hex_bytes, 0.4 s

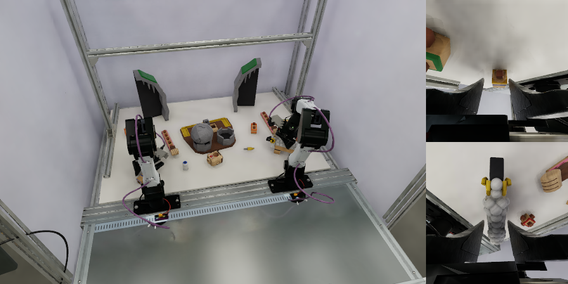R 373 916 959, -25 96 13, 38 -2 92, 55. L -338 975 797, -16 97 -17, 80 2 -59, 59. Camera 999, 0 69 73, 100 0 0

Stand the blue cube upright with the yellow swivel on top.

8008008008008008005758007FF8028097F68014B4
